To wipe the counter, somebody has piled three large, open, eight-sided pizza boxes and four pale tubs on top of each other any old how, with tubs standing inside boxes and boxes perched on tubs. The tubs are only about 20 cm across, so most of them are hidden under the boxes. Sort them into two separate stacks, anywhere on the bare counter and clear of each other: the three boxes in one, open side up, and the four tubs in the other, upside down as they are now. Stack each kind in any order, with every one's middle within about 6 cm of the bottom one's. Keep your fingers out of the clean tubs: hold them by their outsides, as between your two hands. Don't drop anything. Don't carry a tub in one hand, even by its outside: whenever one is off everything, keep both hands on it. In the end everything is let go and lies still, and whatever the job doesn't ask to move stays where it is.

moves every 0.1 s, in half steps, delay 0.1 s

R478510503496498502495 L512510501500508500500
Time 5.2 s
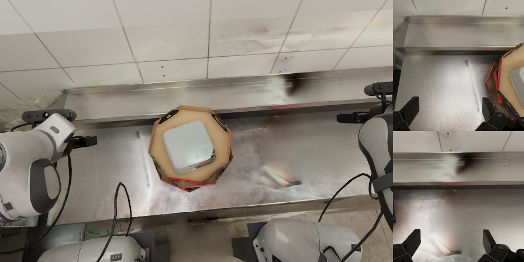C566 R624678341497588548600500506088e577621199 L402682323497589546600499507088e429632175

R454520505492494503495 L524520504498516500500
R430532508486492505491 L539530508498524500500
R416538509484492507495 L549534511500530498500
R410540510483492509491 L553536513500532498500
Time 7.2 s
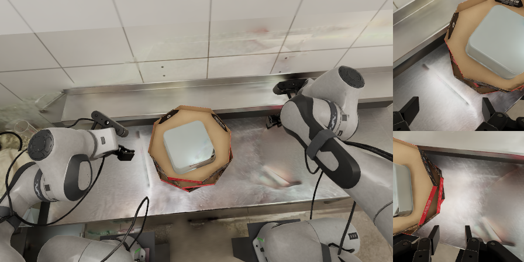C566 R567704346477597511595519525038e584609222 L431707328523591534582501442088e406622189

R413534518478496505495 L553536513498532498500
R413532518478496505490 L553536515498532498500
R413532518478496505494 L553534515500532498500
R413534518476496506490 L551532517500532498500
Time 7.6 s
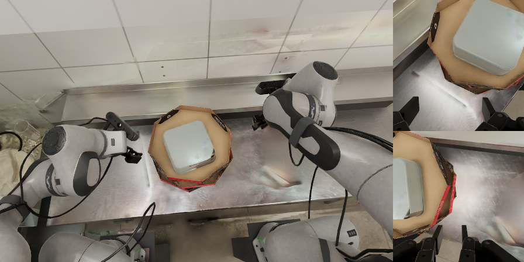C566 R556710347475597503594523526031e583607232 L438712328527592529573501432088e402618196

R411534520476496506495 L551532517498532498500
R409534520476498506491 L551532519498532500500
R409534520478498505495 L551532519498532500500
R409534520478498505490 L551532521498532500500
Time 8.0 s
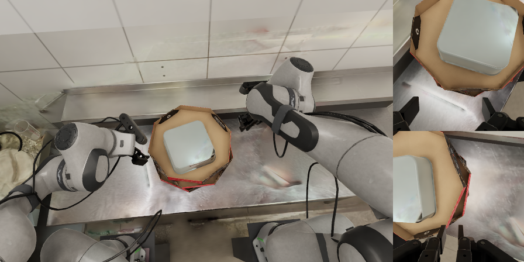C566 R543715348473596493592528527021e580605243 L444718329531592525562500421088e399615205

R411534520478498505495 L549532521498532500500
R435522516482498503500 L537522520500524500500
R441520516484500503495 L533520518500522500500
R445516516484500503495 L531518516500520500500
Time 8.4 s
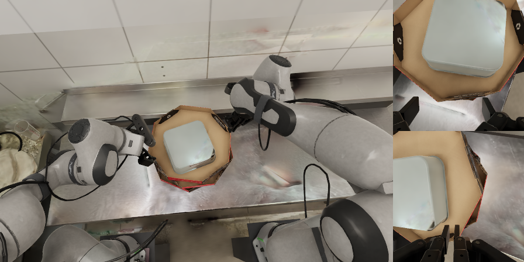C566 R531721350472595484591532527011e575605255 L451723330533593519549500413088e398611215

R445514514486500503500 L531516516500518498500
R455510511488502503500 L525510514500514498500
R459508511488502503495 L523508515500512498500
R464506508490502503495 L519506513500512498500
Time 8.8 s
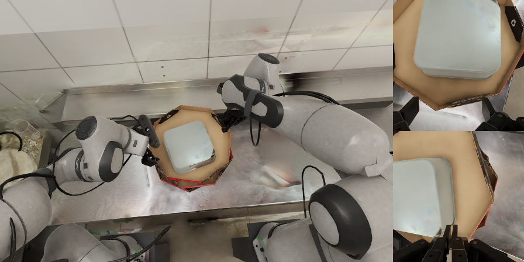C566 R524724351471593479590534527005e572607262 L455727331534593516541500409088e399609222

R468504508490502503500 L519506513500510498500
R470502506490502503500 L519506513500510498500
R470502506490502503500 L519504513500508498500
R470500506492502503500 L517504513500508498500
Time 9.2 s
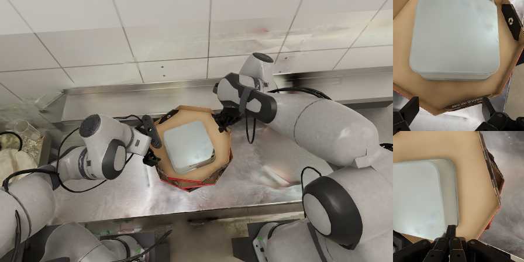C566 R521726352471592476590535527001e570607266 L456728331534593514537500407088e400609225

R470502506492504501500 L517504511502508498500
R474500504492504501500 L515502511502506498500
R480496503494504500500 L513500509
R486494503494504502500 L511496509
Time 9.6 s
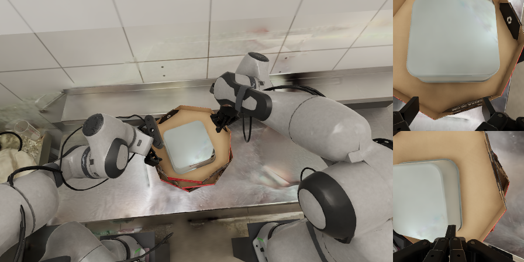C566 R519727352471592474590536527001e569608268 L458729331534593513534500406088e401608227

R490492503 L509494509
R490492501 L507494510
R492492501 L506496508
R494494502 L504498504
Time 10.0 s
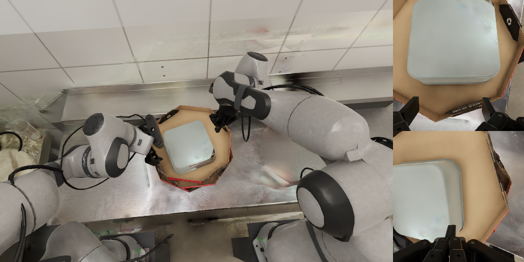C566 R517727352470592473589537526001e569608269 L458729332535593513534501406088e401608228

R496496502
hold
hold
hold
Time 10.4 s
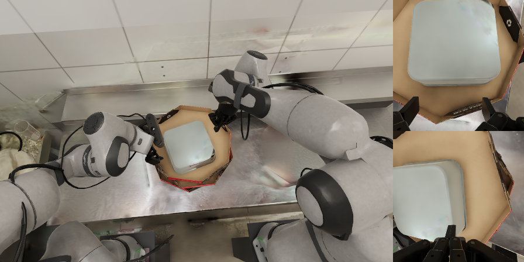C566 R517726352470591472590537524001e569608270 L459729332535593513533500406088e401608229

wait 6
R498518504502496500500 L508518501498498502500
R496534506502494500500 L516536505496496506500
R497558508502494500500 L516558503495496510500
R497576510502494500500 L512576503493496516500
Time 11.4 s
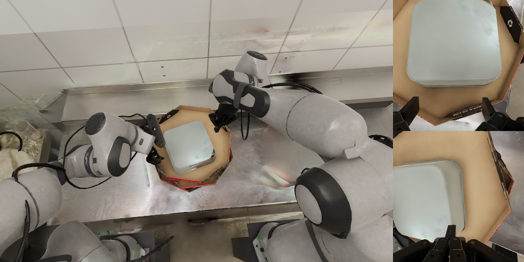C566 R517728352470591471590537524001e568609271 L460730333535593513534500406088e402608231

R495588512504494500500 L506584504493496516500
R495592510506494502500 L502586504495496516500
R495586508506496502500 L500580506495498514500
R494578506506496502500 L498574506495500512500
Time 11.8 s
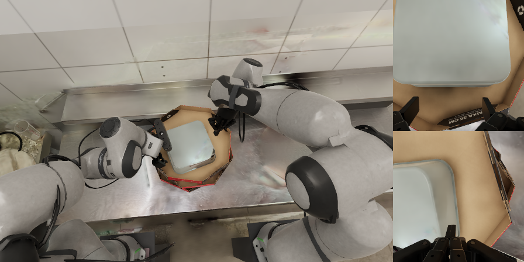C566 R517739353471591470590537524001e566611277 L461742332529595511535500406088e410606240

R490554503506496502500 L503550510497500508500
R484532499508496501500 L509530513498500506500
R478516497508496501500 L515512515
R474506498508496501500 L519504513
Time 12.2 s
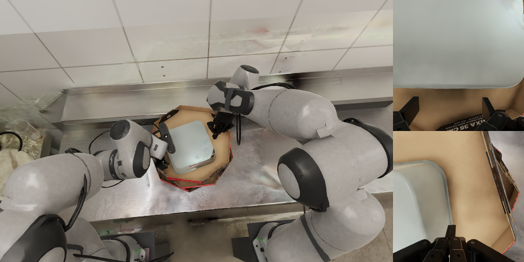C566 R516746353471590469590537524001e564614281 L462749333525596509536500407088e418606247

R474504494508496501500 L519498513
R473502492508498501500 L519494511
R465500488508498499500 L523488511
R455498479508498499500 L533480514
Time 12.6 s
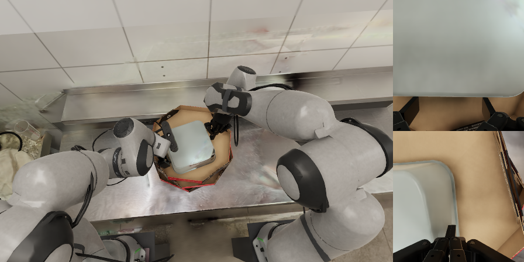C566 R513746352470590469589538525000e563614281 L464749334524597510535500406088e420606249

R438494468506498500500 L545472519
R421490457506498500500 L558462524
R423490457 L560462524
R425492455 L562462524
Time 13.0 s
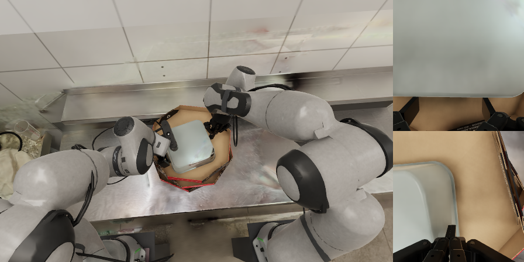C566 R512746353471591471590537525000e563613281 L463749335523597508536499407088e421606249

R427474453 L564444522
R429458452 L565426520
R429426452 L565396520
R431400450 L565370518506500494500
